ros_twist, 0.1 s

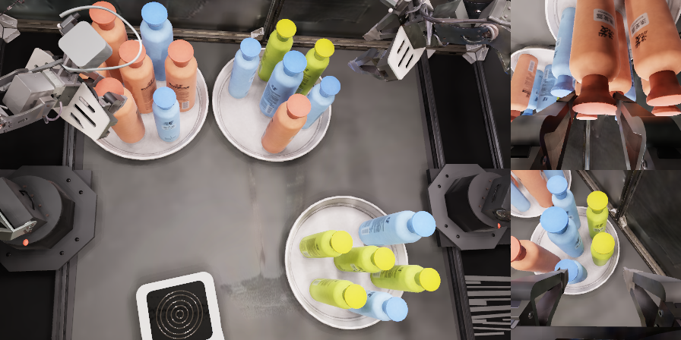R 254 -122 258, 31 46 -83, 83 -56 0, 65. L 178 310 223, 47 -49 -74, 72 69 0, 38. Camera -109 192 846, 23 -18 -96, -5 -98 17

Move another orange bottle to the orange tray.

right_twist: {linear: {x: 0.000, y: 0.000, z: 0.000}, angular: {x: 0.00, y: 0.00, z: 0.00}}
right_gripper: {position: 0.066}
left_twist: {linear: {x: 0.001, y: -0.001, z: -0.004}, angular: {x: 0.00, y: 0.00, z: 0.00}}
left_gripper: {position: 0.000}
